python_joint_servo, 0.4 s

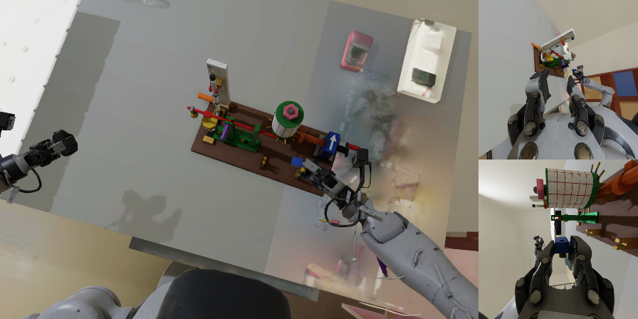R joints 46 -39 -74 -111 91 -40 14, 453 -123 189, 49 86 -14, 1 -16 -99, 26. L joints -14 33 7 -107 -61 -18 -55, 335 439 304, 74 -63 -24, -14 -49 86, 32. Camera 242 4 1031, 21 6 -98, 26 -97 0
right.servo_j([0.806, -0.683, -1.298, -1.931, 1.582, -0.703, 0.239])
right.gripper.move(0.026)
left.servo_j([-0.237, 0.582, 0.117, -1.872, -1.070, -0.317, -0.963])
left.gripper.move(0.032)

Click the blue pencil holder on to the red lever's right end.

right.servo_j([0.617, -0.730, -1.091, -1.873, 1.665, -0.691, 0.162])
right.gripper.move(0.000)
